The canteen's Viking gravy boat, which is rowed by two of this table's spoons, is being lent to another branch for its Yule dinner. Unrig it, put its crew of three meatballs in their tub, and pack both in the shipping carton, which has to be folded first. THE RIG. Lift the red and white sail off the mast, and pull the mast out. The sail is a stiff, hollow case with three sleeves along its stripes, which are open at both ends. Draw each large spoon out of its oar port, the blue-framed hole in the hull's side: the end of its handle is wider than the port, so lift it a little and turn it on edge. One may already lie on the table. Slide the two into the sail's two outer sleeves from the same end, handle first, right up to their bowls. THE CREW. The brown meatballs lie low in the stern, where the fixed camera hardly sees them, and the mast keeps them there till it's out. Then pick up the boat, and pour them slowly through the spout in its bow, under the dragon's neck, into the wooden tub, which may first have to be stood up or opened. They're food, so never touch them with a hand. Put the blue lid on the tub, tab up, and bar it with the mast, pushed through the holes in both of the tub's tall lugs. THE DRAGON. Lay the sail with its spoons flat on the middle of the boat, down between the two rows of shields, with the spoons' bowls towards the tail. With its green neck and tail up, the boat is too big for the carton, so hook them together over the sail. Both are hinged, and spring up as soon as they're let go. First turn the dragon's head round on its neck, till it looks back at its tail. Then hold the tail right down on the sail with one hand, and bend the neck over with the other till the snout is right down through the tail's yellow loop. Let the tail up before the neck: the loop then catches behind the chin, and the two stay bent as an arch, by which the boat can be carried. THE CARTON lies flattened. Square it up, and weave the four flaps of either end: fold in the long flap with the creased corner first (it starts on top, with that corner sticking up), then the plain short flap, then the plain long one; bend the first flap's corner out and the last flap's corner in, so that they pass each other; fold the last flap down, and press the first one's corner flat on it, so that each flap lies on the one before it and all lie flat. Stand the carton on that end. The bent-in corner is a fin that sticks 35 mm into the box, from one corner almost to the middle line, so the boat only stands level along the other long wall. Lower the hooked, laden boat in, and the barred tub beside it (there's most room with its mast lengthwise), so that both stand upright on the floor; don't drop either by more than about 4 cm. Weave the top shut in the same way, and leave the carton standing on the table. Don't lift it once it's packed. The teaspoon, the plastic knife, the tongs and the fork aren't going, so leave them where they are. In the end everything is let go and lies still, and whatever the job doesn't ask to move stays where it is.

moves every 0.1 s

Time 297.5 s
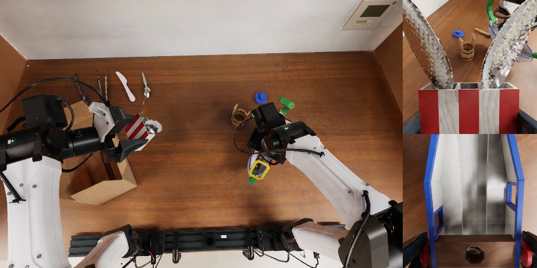C570 R552680303513597521588499452076 L461626301579547540546498411066

R461475511509507499490
R460474511509507499490
R459474512510506499490
R458474512510506500490
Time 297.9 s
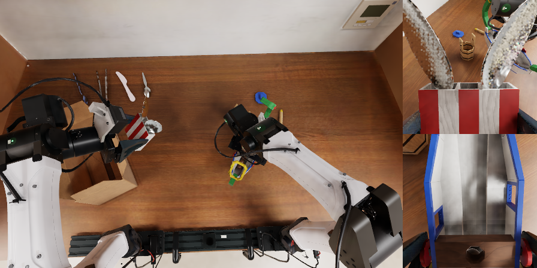C570 R537678302515597521587498450076 L461626301579547540546498411066

R459474511510506500490
R458475511509506500490
R457476511509506501490
R457477511509505501490
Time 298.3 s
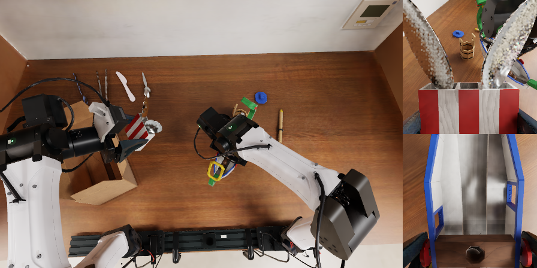C570 R523677301516597521585497448076 L461626301579547540546498411066

R460478510509505501490
R471479511509504501490
R484487514509504501490
R494494516509503501490
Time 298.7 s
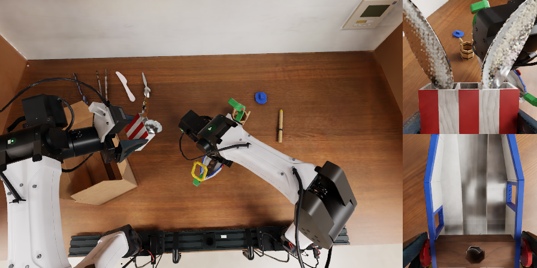C570 R514678301516596521584498446076 L461626301579547540546498411066

R498497516508502500490
R500498515508501500490
R504500511506501498490
R505499511505501498490
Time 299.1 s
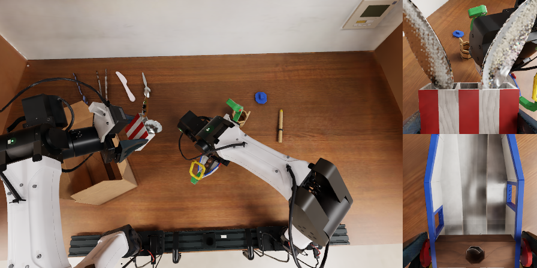C570 R513681303515596523584500445076 L461626301579547540546498411066

R505498511505501498490
R504497511506500498490
R504497511506500498490
R505496511505500498490
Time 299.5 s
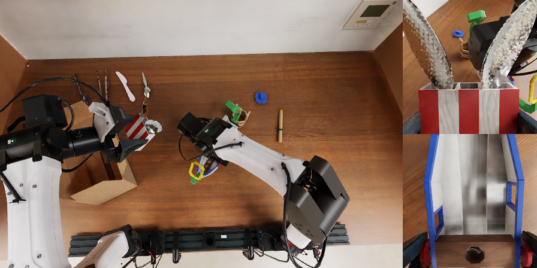C570 R512684304515596523584500445076 L461626301579547540546498411066

R505494511505500498490
R505491511505500498490
R505490510505500498490
R505489510506500498490
R505489510506500498490
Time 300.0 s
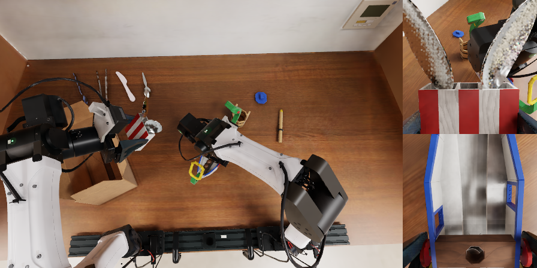C570 R513685304515596523584500445076 L461626301579547540546498411066

R505489510506500498490
R504488511506500499490
R504488511506500499490
R504488509505500499490
